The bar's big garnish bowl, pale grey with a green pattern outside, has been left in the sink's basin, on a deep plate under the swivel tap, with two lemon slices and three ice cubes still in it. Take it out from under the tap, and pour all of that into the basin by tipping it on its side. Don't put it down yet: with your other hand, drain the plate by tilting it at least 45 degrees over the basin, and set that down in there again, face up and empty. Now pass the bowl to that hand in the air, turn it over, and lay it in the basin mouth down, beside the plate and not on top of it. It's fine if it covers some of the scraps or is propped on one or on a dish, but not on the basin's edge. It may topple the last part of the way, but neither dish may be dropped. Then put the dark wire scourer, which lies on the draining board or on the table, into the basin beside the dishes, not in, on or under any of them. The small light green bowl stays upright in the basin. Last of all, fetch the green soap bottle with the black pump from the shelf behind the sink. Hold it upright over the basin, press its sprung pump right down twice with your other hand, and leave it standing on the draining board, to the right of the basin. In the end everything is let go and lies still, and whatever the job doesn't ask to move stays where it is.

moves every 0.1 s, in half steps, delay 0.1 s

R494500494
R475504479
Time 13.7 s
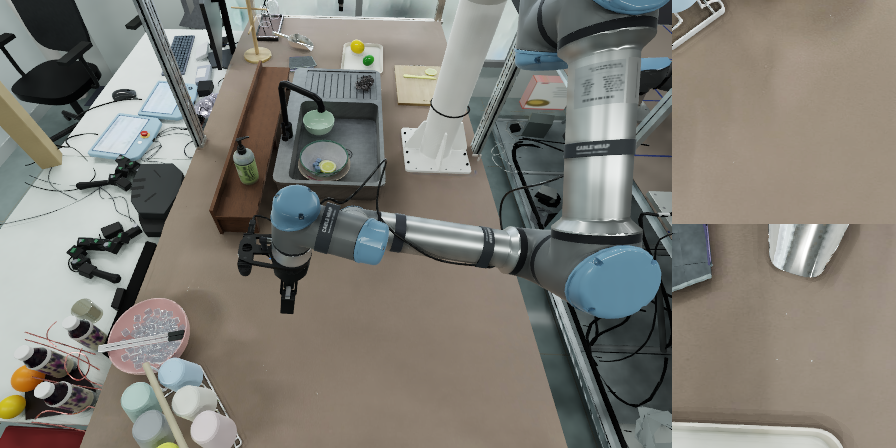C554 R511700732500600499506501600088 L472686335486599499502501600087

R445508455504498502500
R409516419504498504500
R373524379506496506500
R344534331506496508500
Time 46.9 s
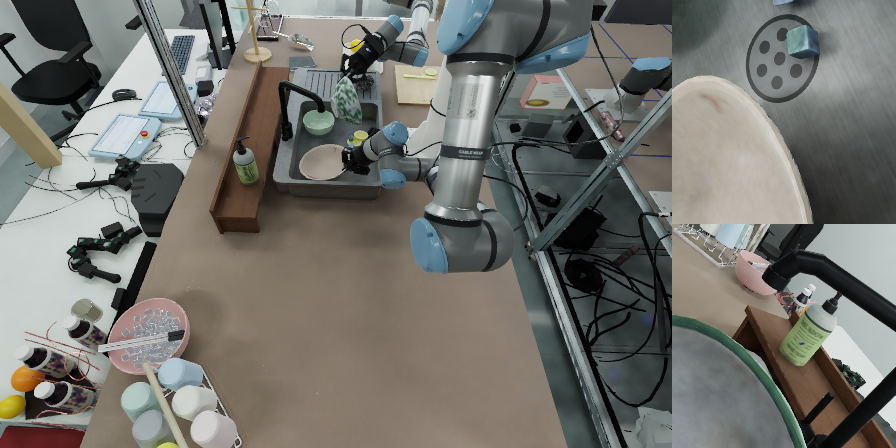C554 R505687545432537436429444543007 L509737484451581533572558463005

L502520498494500506495
L502520498496500504495
L504520498
L504518498496500502494
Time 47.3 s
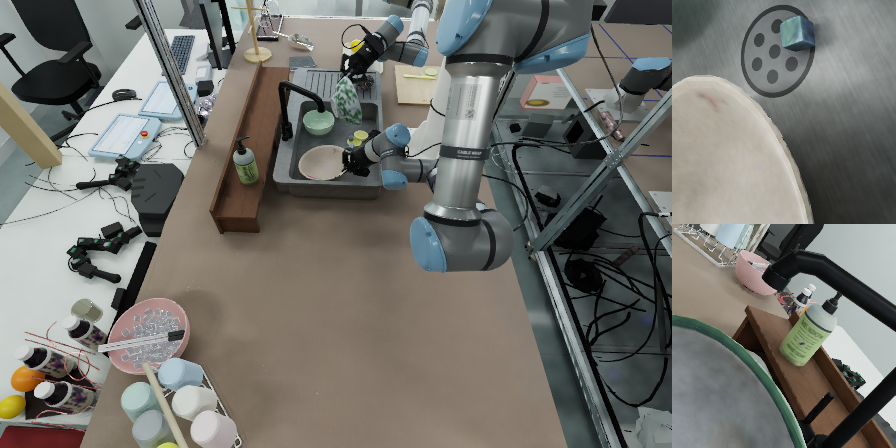C554 R505687545432537436429444543007 L509739484448580531570560462006

L504518498
L504516498
L504516498498500502494
L504514498
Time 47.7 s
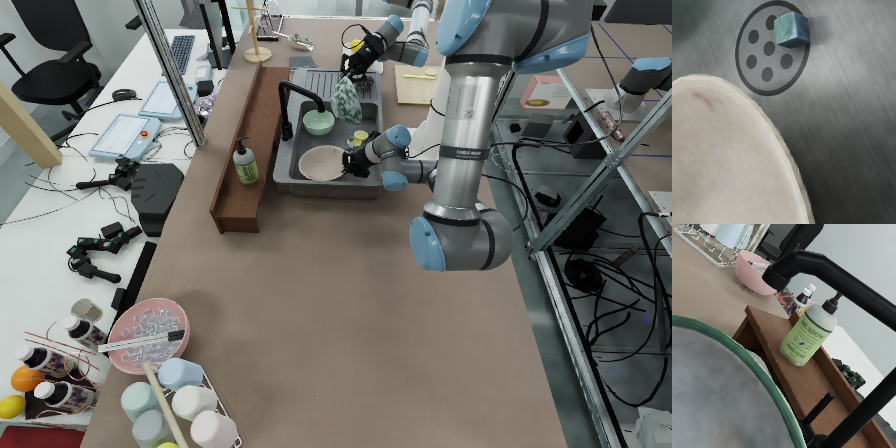C554 R505687545432537436429444543007 L509740484448580530570561462006

L504514498
L504514498
L504514498
L504514498
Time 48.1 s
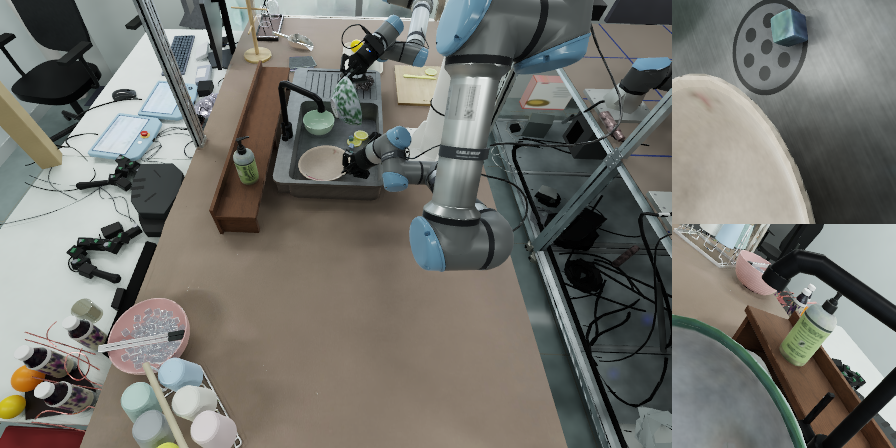C554 R505687545432537436429444543007 L508741484447579530569561462007

L504514498
L504514498
L504516498
L504516498
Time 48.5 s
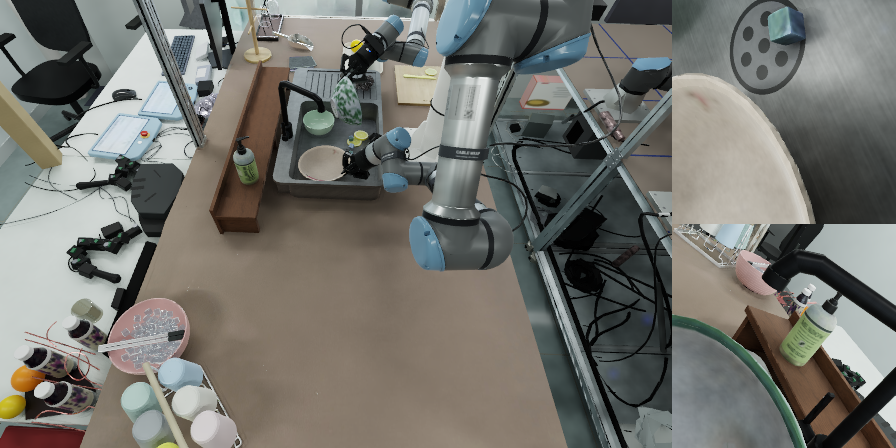C554 R505687545432537436429444543007 L508742484447579530569561462007

L504514498
L504512498
L506510498
L506508498
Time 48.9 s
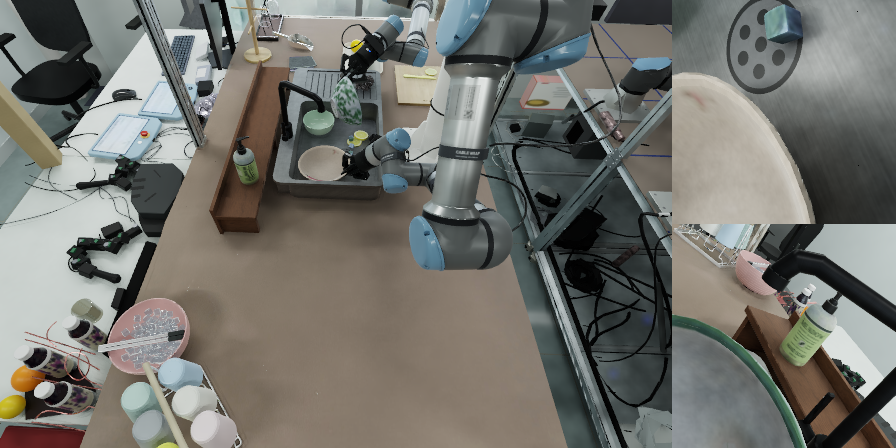C554 R505687545432537436429444543007 L508743484447579530569561462008

L506506498
L506506498
L506506498
L504506498
L504506498
L502504498
L502504498
